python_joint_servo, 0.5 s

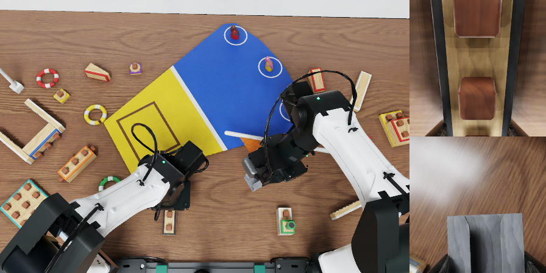R joints 14 95 69 -76 -31 -109, 215 -112 126, -29 44 -85, 87 49 -5, 39. L joints -42 89 43 -44 0 -40, 174 101 19, 0 0 -100, -1 -100 0, 31. Camera 15 40 893, 36 -3 -93, 0 -100 3
right.servo_j([0.243, 1.661, 1.198, -1.334, -0.535, -1.899])
right.gripper.move(0.039)
left.servo_j([-0.726, 1.558, 0.756, -0.768, 0.003, -0.698])
left.gripper.move(0.031)

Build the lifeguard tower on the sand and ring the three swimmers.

right.gripper.move(0.000)
left.servo_j([-0.708, 1.557, 0.755, -0.766, 0.008, -0.694])
left.gripper.move(0.000)
